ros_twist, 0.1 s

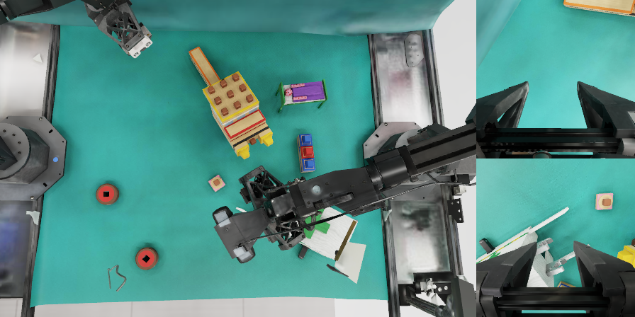R -131 -86 165, -6 20 -98, 85 52 5, 43. L 233 176 197, 15 -17 -97, -78 -62 -1, 56. Camera -145 -12 826, 18 -5 -98, 0 -100 5

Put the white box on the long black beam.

right_twist: {linear: {x: -0.070, y: -0.126, z: 0.109}, angular: {x: 0.16, y: 0.08, z: -0.55}}
right_gripper: {position: 0.042}
left_twist: {linear: {x: 0.000, y: 0.000, z: 0.000}, angular: {x: 0.00, y: 0.00, z: 0.00}}
left_gripper: {position: 0.056}
